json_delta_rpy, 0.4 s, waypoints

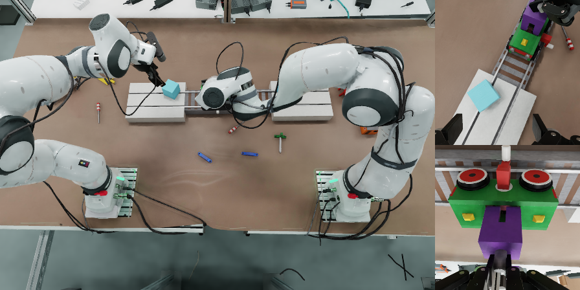R 428 39 202, 70 -2 -71, -1 100 -4, 17. L 398 279 263, 13 -28 -95, -90 -44 0, 87. Camera -248 14 1157, 36 2 -93, 1 -100 -2

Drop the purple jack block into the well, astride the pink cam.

{"right": {"position": {"x": -0.5, "y": -1.2, "z": -6.3}, "rotation": {"roll": 0.0, "pitch": -0.1, "yaw": 0.1}, "grip": 0.00}, "left": {"position": {"x": -0.1, "y": 0.0, "z": 0.0}, "rotation": {"roll": -0.1, "pitch": 0.0, "yaw": 0.0}, "grip": 0.99}}
